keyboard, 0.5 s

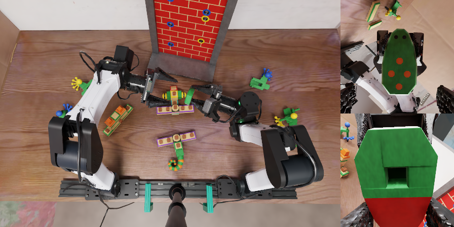R 72 672 316, -93 -2 36, 26 -72 64, 46. L -6 644 310, 96 27 -12, 28 -71 65, 75. Camera 873, -1 94 34, 100 1 0

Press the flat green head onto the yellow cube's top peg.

R> r2 i1 x11 L> d4 f1
